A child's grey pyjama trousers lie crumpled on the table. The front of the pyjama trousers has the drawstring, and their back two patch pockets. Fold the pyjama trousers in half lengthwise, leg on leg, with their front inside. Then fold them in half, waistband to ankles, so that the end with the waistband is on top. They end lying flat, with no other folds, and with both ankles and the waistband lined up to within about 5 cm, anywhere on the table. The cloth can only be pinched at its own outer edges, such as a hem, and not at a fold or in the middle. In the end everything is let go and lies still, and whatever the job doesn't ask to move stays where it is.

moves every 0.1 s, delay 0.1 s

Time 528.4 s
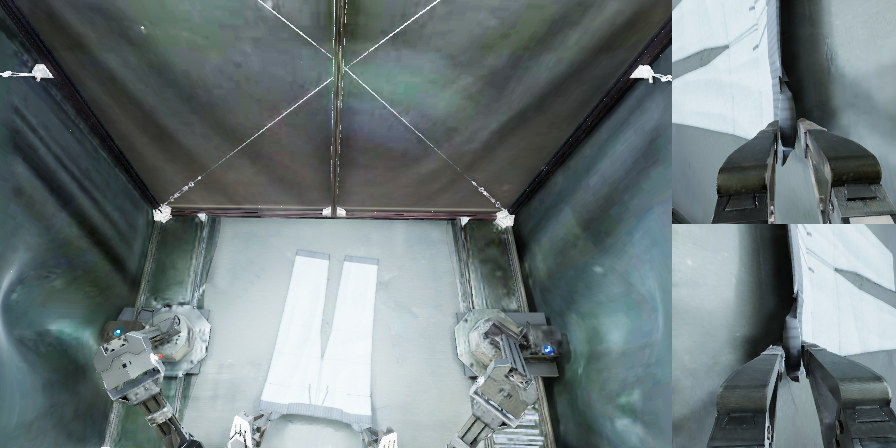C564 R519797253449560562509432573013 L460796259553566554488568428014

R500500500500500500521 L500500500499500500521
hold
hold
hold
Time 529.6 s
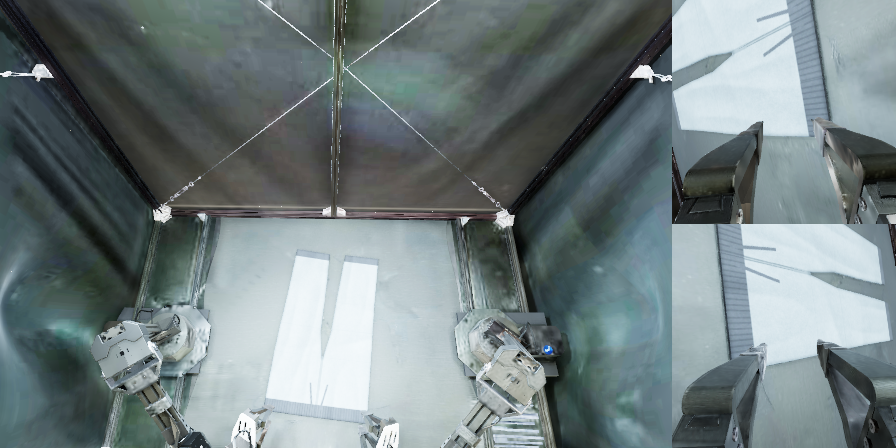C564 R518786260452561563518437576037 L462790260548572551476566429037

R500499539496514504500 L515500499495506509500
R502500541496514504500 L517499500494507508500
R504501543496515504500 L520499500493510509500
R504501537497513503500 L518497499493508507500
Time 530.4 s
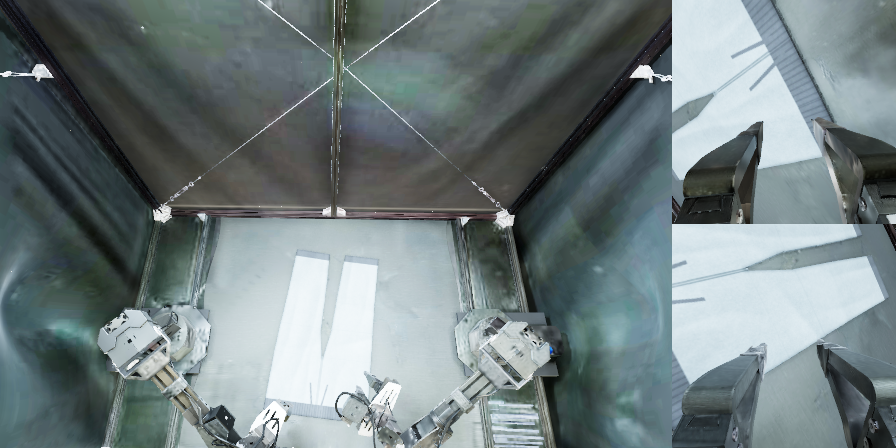C564 R519783284465564568549451572037 L472792261539586532447550432037

R511503541496516504500 L529488500492513502500
R510504535497513503500 L525488500492510501500
R509506538497514503500 L530486503492510500500
R510508541497516503500 L535483504492513499500
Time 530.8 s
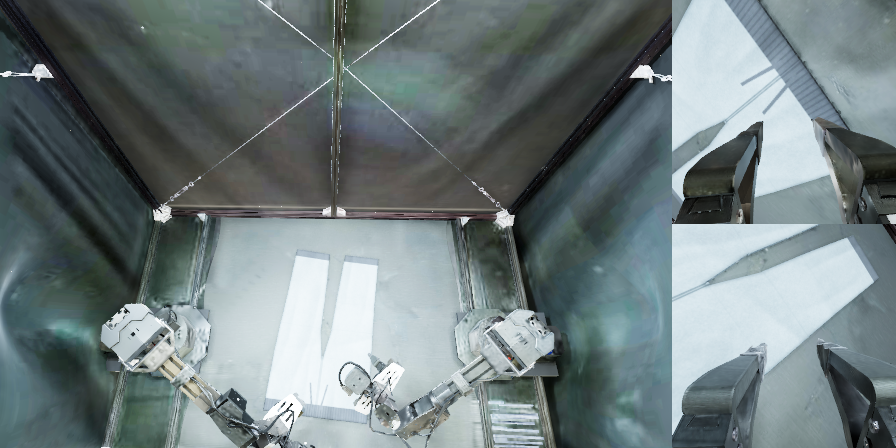C564 R522782295472566570563458565037 L480791262539590521435543437037

R509508536497514503500 L531484503493511498500
R508509535497513502500 L533484505494509498500
R508511535497513502500 L537485506494511498500
R508512536497514502500 L539486508495511499500
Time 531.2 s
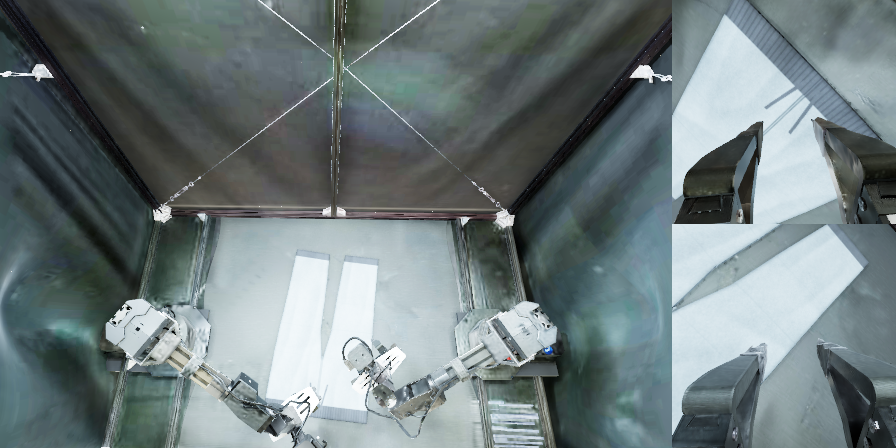C564 R524782305478568570574465557037 L490787264541591510426539446037

R508513540496516503500 L540498507496510504500
R508516543495517503500 L538508504497510509500
R507514536496513502500 L530508502497507508500
R508516537496514502500 L528509502496507508500
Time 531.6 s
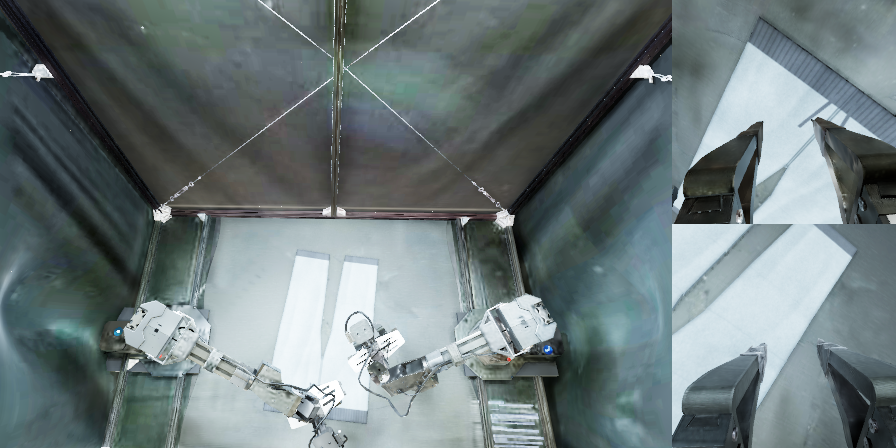C564 R525785317486571569585473545037 L502787267535594503416533456037

R508517538495515503500 L529510501495510508500
R509516535496514502500 L525509501495508507500
R509517537496514502500 L525507503494508506500
R511518538496515502500 L525508502493511506500
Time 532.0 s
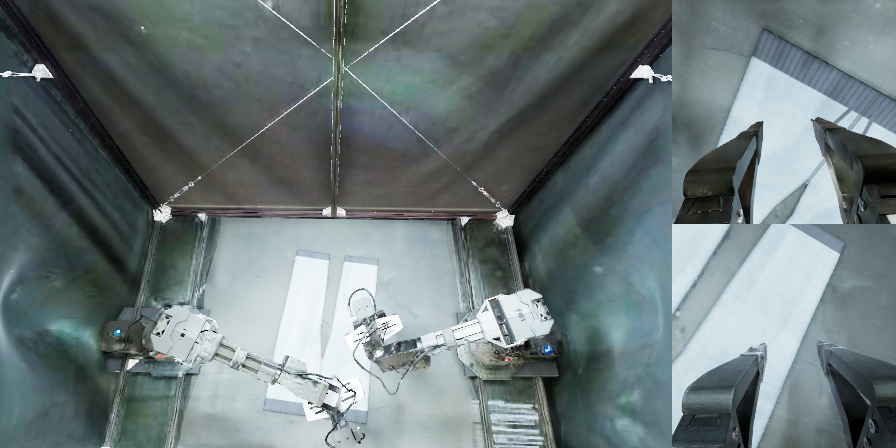C564 R526788328492574567592480533037 L509791268525597496409522465037

R510517535496513502500 L521506501494510505500
R513519537496514502500 L521506504493509504500
R514520538495515503500 L522506502491512503500
R514519533496513501500 L520504502492510502500
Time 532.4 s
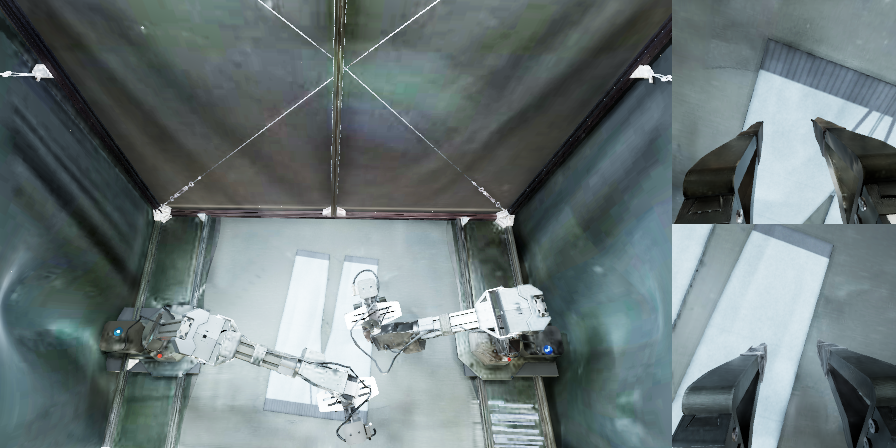C564 R528790339497577564597488519037 L516795269517598487404513477037

R516519534496514501500 L519504504491509501500
R516520531496513502500 L518503502491510500500
R517520531496514501500 L517502502491510500500
R515519522497509499500 L512498501494506499500
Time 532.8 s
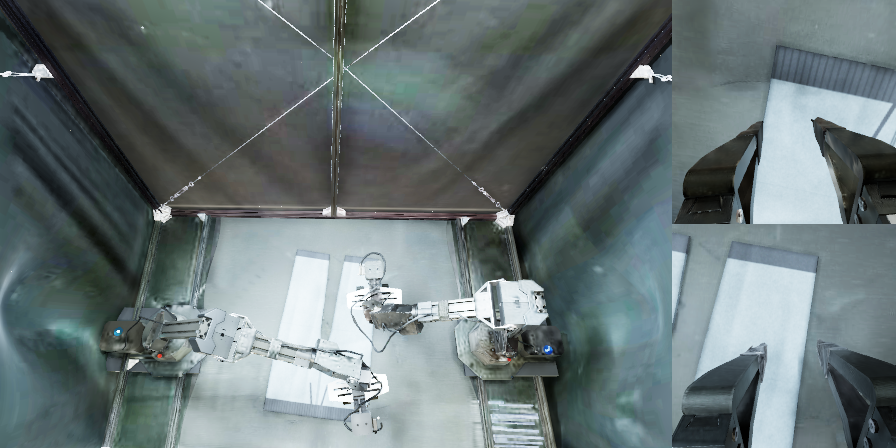C564 R530793350500580560600496505037 L521798270511597477401509489037

R514518517498508498500 L510498501494505499500
R513517515498507499500 L510497500494505498500
R514517516498507498500 L509497502494505499500
R514516515498507498500 L509496503495504499500
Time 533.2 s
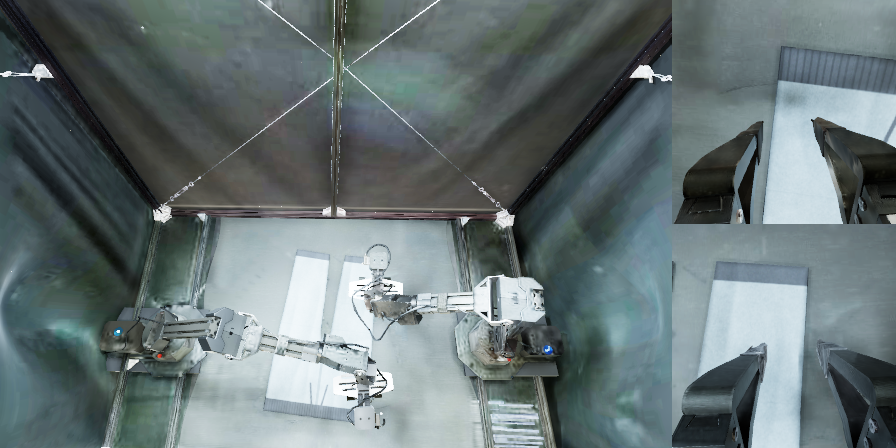C564 R532795355502581559600499497037 L523799271509596472400508496037

R513516512498506498500 L508496502495503498500
R513516511498505498500 L508496501496503498500
R513516510498505497500 L508496500496503498500
R513515511498505497500 L508496501496502498500
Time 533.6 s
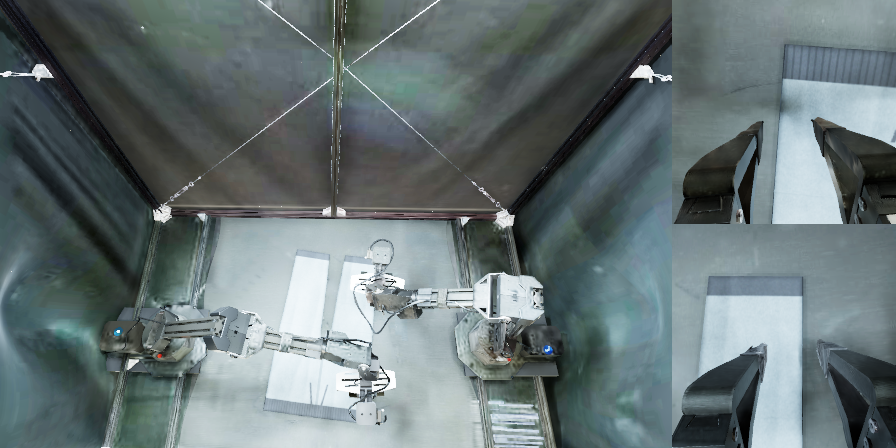C564 R534795359503582558600502492037 L525800271507595469400508499037

R512515509498505497500 L507495501496502498500
R510514507498504497500 L506495501496501498500
R510514504498503497500 L506494501497501498500
R509513503498502497500 L505494501497500498500
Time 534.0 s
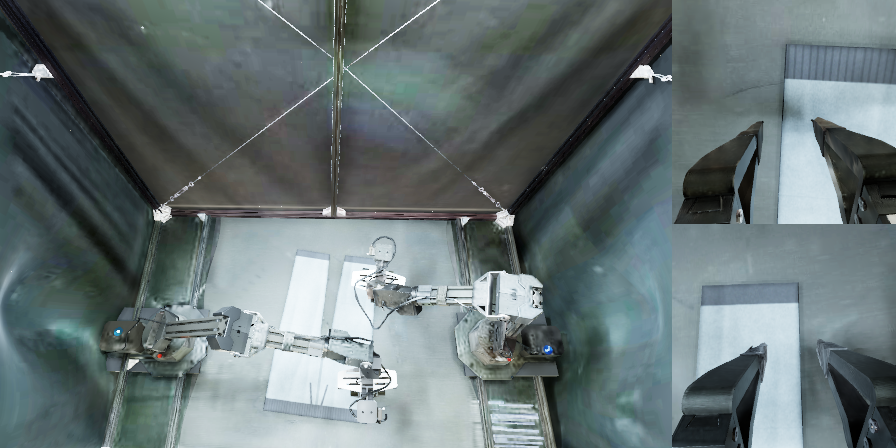C564 R535796361505582557599502488037 L525801272507594467400508502037

R508512503499501497500 L504494500
R509512503499502496500 L504494500
R508510502499501497500 L504494501
R505505501 L503495500
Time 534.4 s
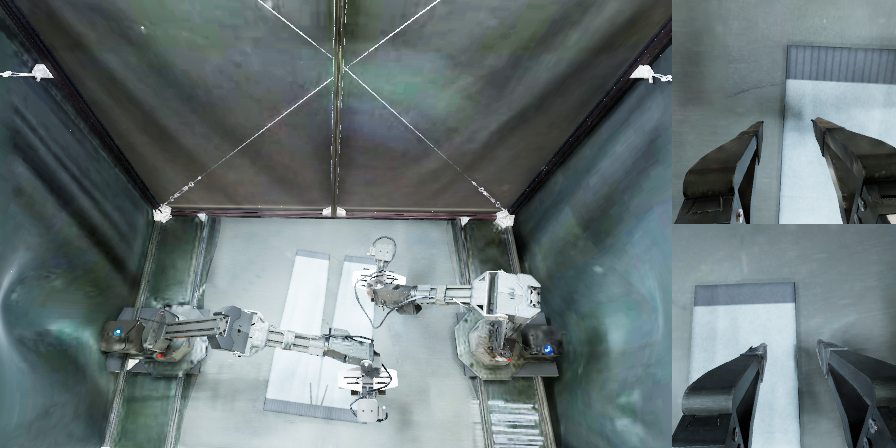C564 R536798361506583556599501488037 L526800272507594465400508502037

R503503500 L502496500
R500502500 L501498500
hold
L500498499
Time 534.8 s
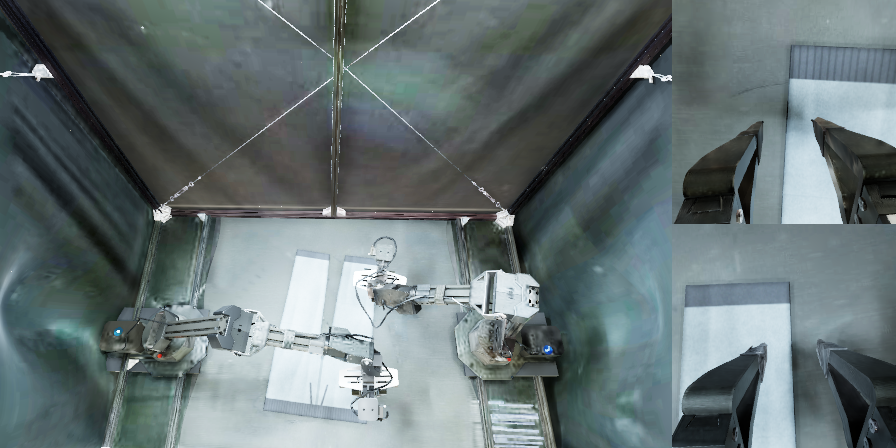C564 R537799361508583556599500487037 L526800272508593465400509501037

hold
L500498500
hold
L500498500
hold
L500498499
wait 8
R500502502 L500500498500501500500
R499504504 L499503496500502500500
R500506506 L499505495500503500500
R501507507 L498507493500503500500
R499506507 L498509492501503500500
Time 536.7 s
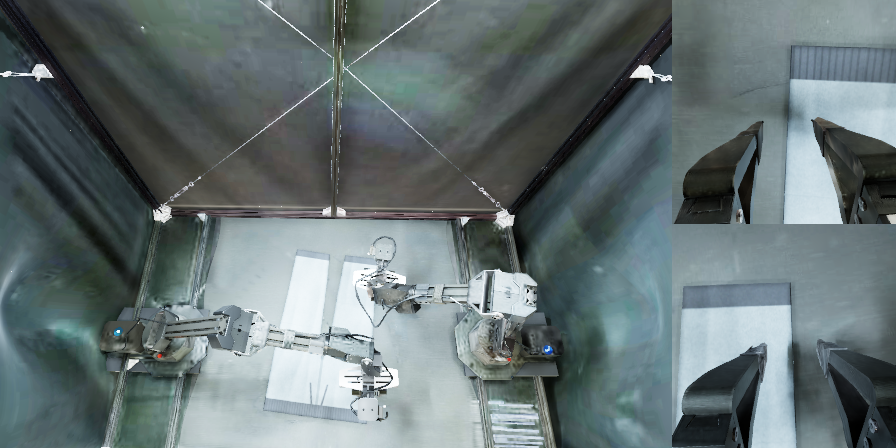C564 R537801362508583556599499487037 L527799272508593464401510503037

R499506507 L498510491500503501500
R500506507500501500500 L496513490501504502500
R499505507 L496515491500504502500
R498504508 L496517491500504502500
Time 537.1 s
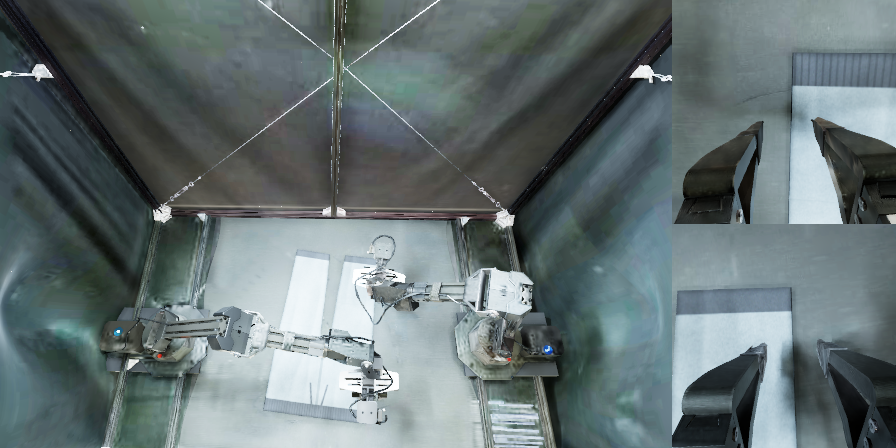C564 R537803364508583555599498487037 L527799270509593464401511505037

R498505508 L496517491501504502500
R497504508 L495519490501504503500
R496504508 L496518491501503502500
R496503508 L496518491500504502500
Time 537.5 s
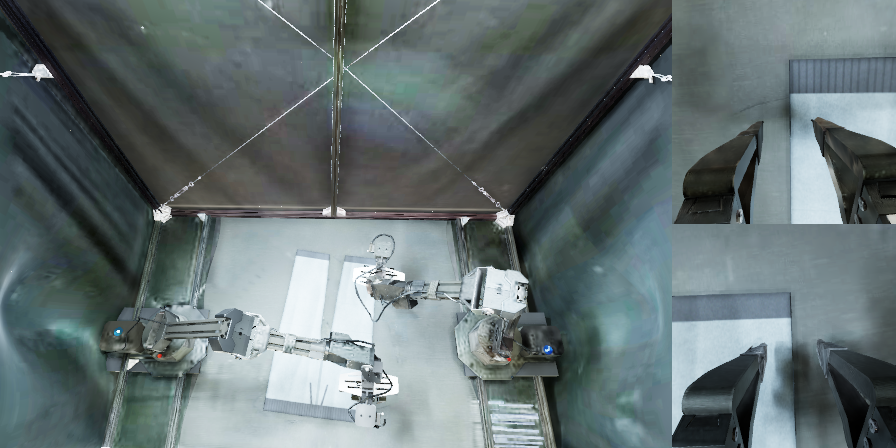C564 R538806366509583555599498487037 L527801268507593464401511508037

R495502508 L496518491500504502500
R496501507 L495518493501503503500
R495502505 L496518494501502503500
R495503504 L496519495
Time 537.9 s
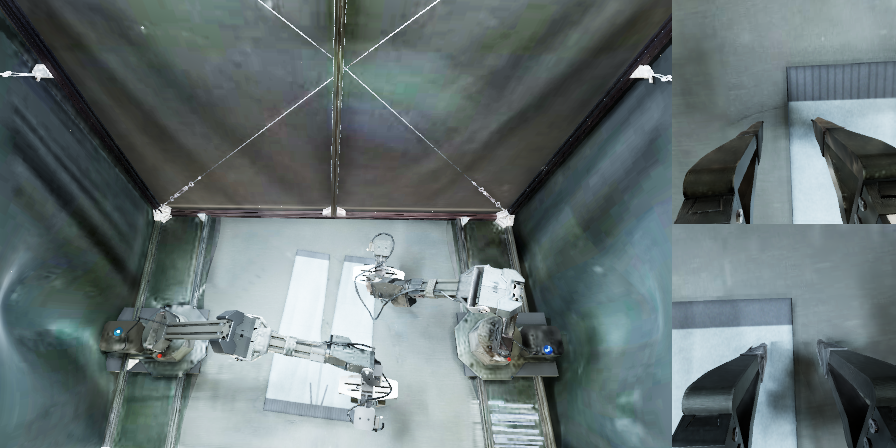C564 R538808368509583555599497487037 L526803266506593464401511511037

R495502503 L497518497
R495503503 L497518497
R496504502 L497519497
R497503502 L496519497
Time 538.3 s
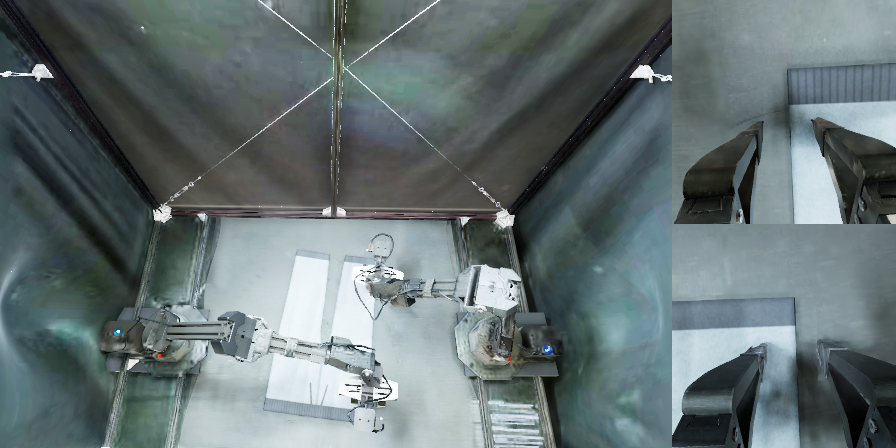C564 R537810368509583555599498487037 L527804266507593464401511511037

R500500500500500500500 L500500500500500500500
L500500500
R499499500
L499501498
L498504498
L498507498
L498511497
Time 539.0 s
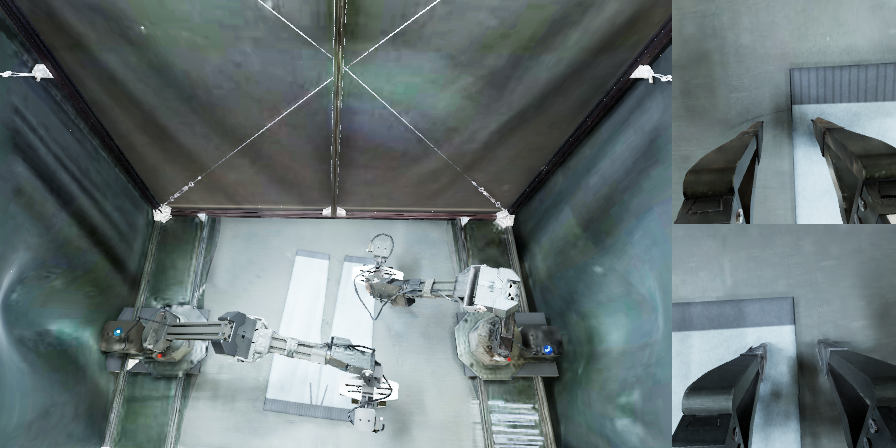C564 R537810369509583555599498487037 L527805266507593464401512511037

L496512497
L496511498
L495512497
L496513498501501502500
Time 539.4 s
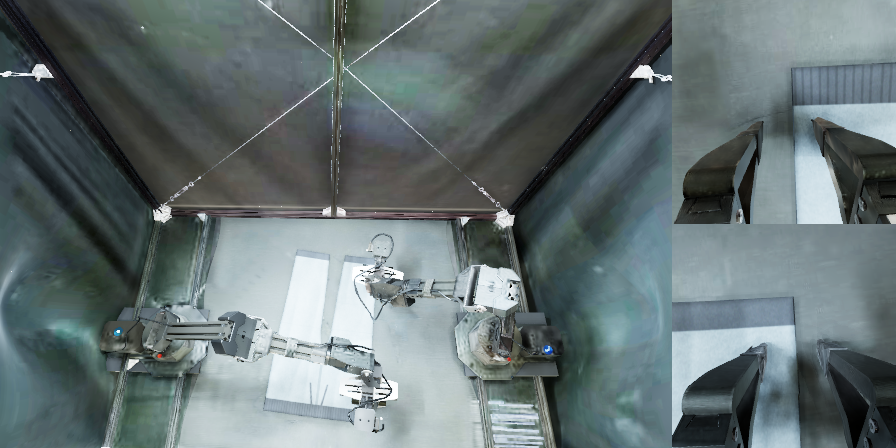C564 R537810369509583555599498487037 L527806266508593464401513511037

L495515497501501503500
L495516498501501503500
L495518498501501503500
L495518498501501503500
L494521498501501503500
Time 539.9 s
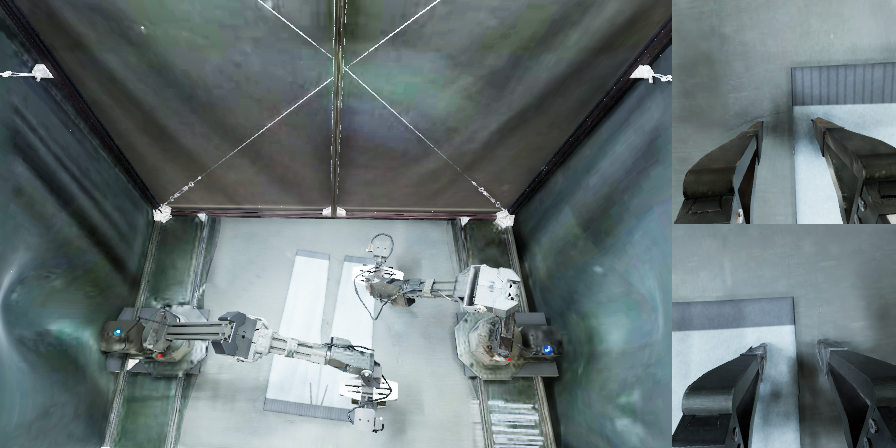C564 R537810369509583555599498487037 L527807266508593464401513511037

L493523498501502504500
L493524497501502504500
L493525496501501504500
L493525497501501504500
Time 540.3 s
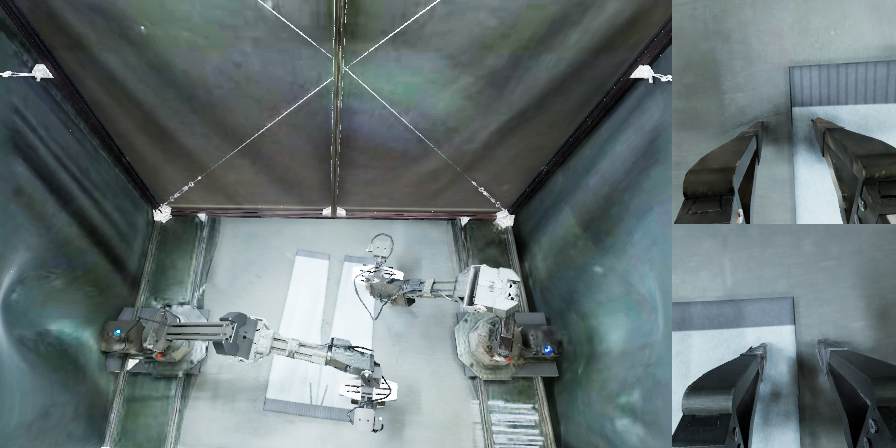C564 R537810369509583555599498487037 L527809266508593464401513511037

L500500500500500500500
L500500500
hold
hold
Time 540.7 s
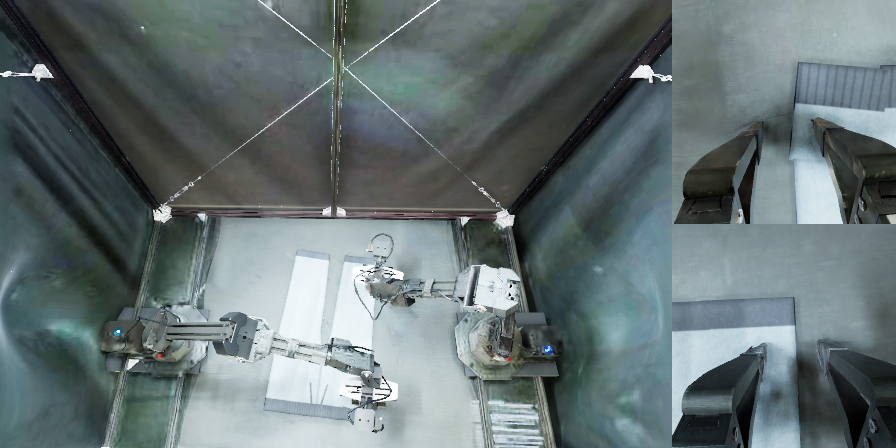C564 R537810369509583555599498487037 L528809265508593463401513511037

R500499500 L499499499
R500497500500502501500 L499498499
R500497500500501501463 L499498499500500500463
R500497501501501501463 L499499499500500500463
R500497501501501501477 L500499499500500500477
R500498501501500500491 L499499499500500500490
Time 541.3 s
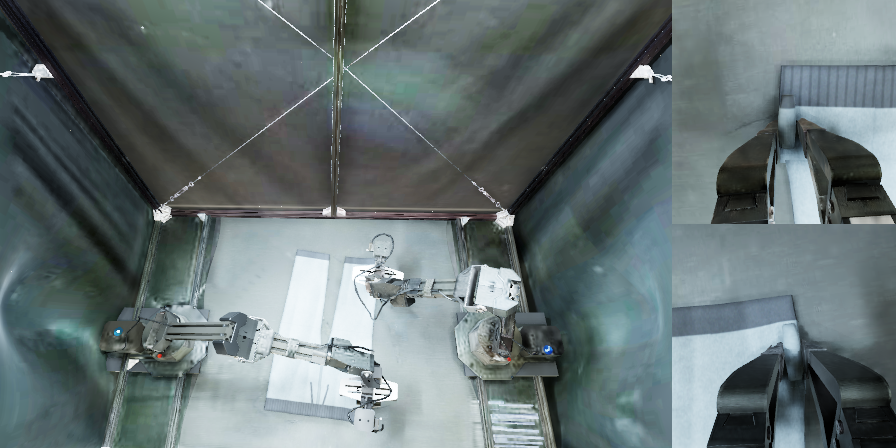C564 R538810368509583555599498486010 L527809265508593463401513511011

R500498501501500501491 L499499499500500500490
R500498502501500501491 L499499499500500500490
R500498501
hold
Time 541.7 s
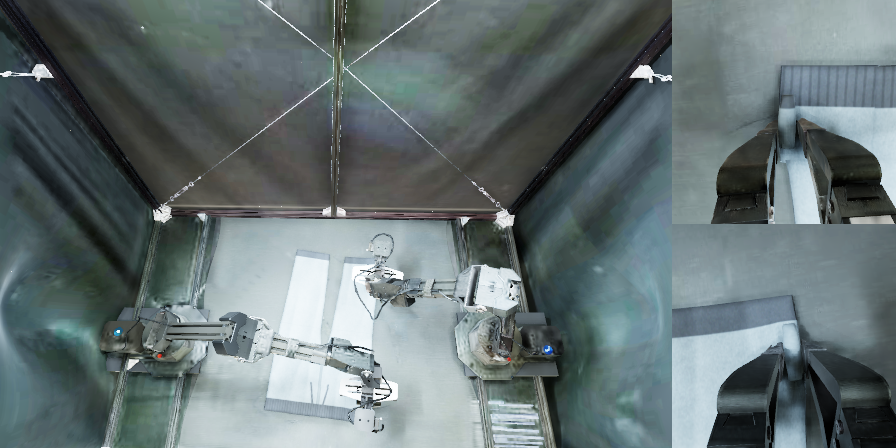C564 R537810369509583555599499486010 L528809265509593463402513511011

hold
hold
hold
hold
